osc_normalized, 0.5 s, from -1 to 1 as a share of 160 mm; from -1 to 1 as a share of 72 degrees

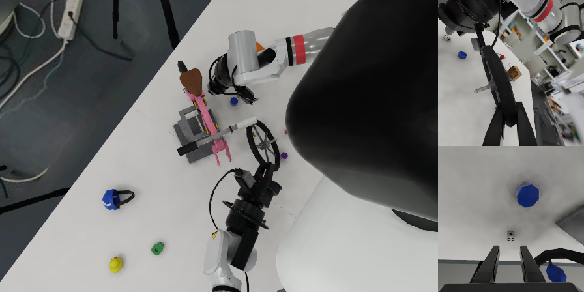R 388 -185 56, 34 2 -94, -6 100 0, 32. L 113 -25 133, 23 -97 -9, -66 -22 72, 16. Camera 187 109 928, 9 -13 -99, -82 -57 0

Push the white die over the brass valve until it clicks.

[0.083, 0.006, -0.205, -0.001, 0.056, 0.006, 0.25, 0.000, 0.000, 0.000, 0.000, 0.000, 0.000, 1.00]
